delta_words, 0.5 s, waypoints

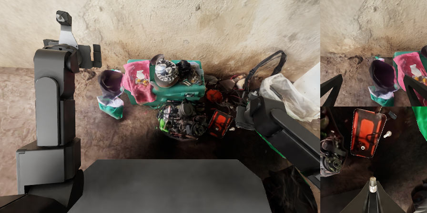R 329 550 228, -1 100 7, 95 3 -30, 10. L -261 320 399, -12 49 86, 99 16 5, 99. Base. Camera 760, 0 87 50, 100 0 0

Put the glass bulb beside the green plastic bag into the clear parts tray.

R left 28 up 32 away 52 tipaway 3 ccw 4 close 6 L right 0 tipaway 0 B500500499
